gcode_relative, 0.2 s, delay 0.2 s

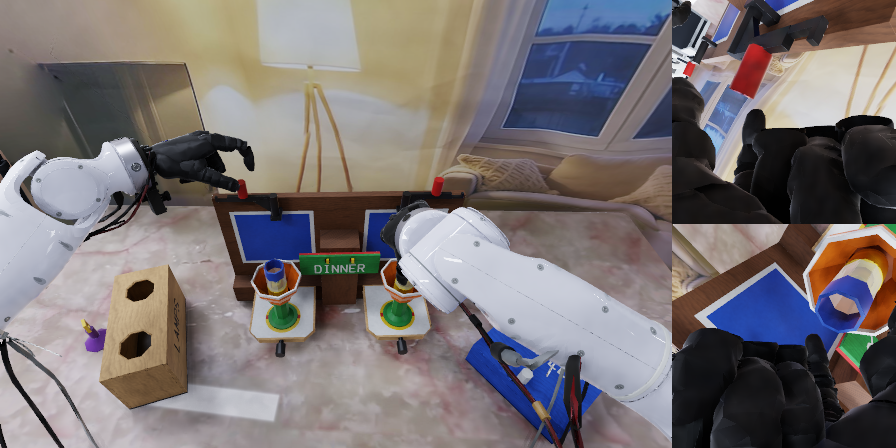R 496 -120 236, -1 0 -100, -100 4 1, 50, tips -27 -119 183, -23 -183 187, -18 -134 104, -4 -136 98, 14 -135 95. L 570 165 353, -24 -93 -26, 97 -25 1, 38, tips 4 129 197, 6 179 186, 1 131 108, 14 131 99, 30 132 94. Camera 84 -9 723, 71 2 -70, 3 -100 0

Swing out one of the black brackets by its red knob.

T1 G91 G1 X0.4 Y1.2 Z6.0 A0.0 B0.0 C0.0 S52.2
T2 G91 G1 X0.4 Y-0.3 Z-2.9 A0.0 B0.0 C0.0 S37.7
